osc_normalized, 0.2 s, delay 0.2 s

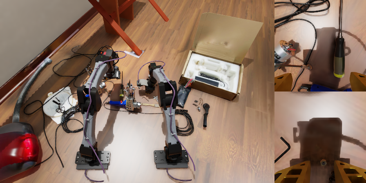R 471 -107 22, -1 33 -94, 100 0 -1, 25. L 495 137 155, 28 2 -96, 4 -100 -1, 65. Camera -180 -48 981, 56 1 -83, -1 -100 -2

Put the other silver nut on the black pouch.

[-0.018, -0.012, -0.038, 0.000, -0.005, -0.001, 0.46, 0.000, 0.000, 0.000, 0.000, 0.000, 0.000, -0.41]
